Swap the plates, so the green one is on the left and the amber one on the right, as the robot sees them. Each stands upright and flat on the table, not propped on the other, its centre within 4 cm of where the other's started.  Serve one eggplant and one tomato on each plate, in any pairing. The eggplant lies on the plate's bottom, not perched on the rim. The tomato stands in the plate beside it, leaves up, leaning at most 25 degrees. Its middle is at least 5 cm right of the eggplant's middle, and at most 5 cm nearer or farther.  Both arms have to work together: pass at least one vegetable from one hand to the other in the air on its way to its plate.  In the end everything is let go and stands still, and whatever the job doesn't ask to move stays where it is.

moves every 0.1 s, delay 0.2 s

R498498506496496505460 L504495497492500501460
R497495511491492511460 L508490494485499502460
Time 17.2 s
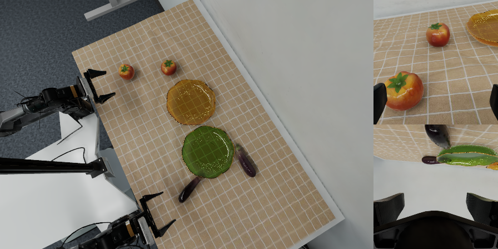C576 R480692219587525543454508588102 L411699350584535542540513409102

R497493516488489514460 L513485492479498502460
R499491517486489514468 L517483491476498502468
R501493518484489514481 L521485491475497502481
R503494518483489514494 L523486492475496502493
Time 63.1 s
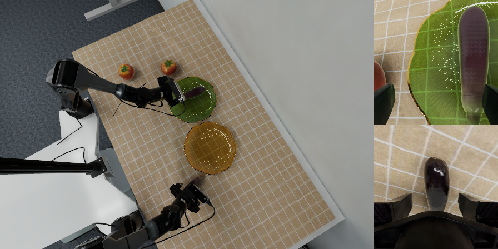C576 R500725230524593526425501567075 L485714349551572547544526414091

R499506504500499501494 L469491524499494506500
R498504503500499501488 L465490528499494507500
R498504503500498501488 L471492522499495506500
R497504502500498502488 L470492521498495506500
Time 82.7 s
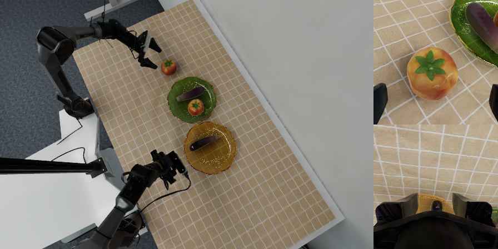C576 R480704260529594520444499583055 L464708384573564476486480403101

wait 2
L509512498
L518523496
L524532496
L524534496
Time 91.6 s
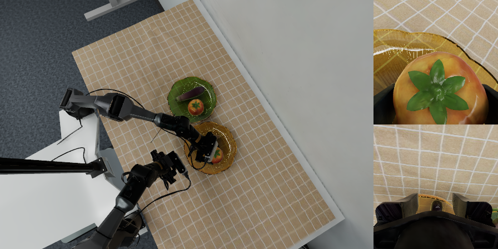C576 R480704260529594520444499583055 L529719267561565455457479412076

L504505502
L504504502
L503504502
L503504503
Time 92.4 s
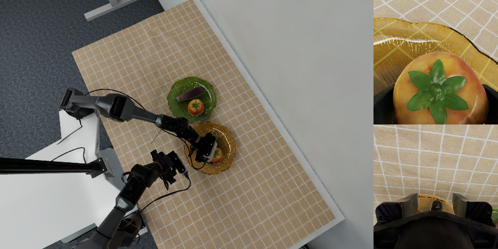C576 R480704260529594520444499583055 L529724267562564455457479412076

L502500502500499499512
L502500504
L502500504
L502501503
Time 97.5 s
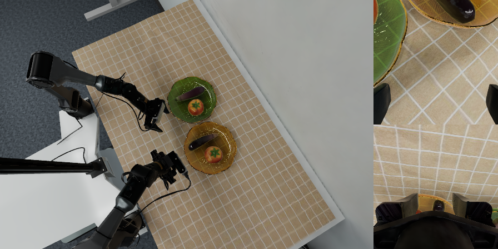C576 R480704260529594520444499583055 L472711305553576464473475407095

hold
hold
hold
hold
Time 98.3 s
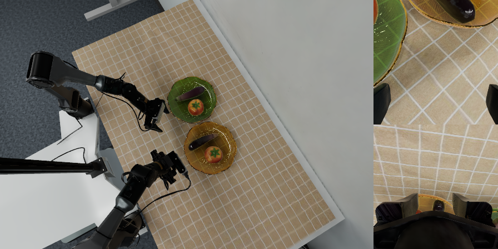C576 R480704260529594520444499583055 L472711305553577464473475407095

hold
hold
hold
hold
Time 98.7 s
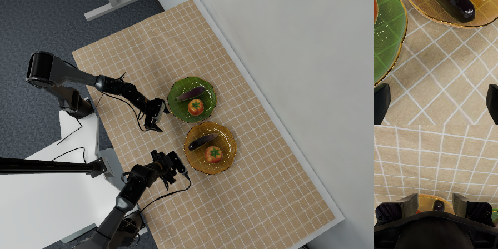C576 R480704260529594520444499583055 L472711305553577464473475407095

done
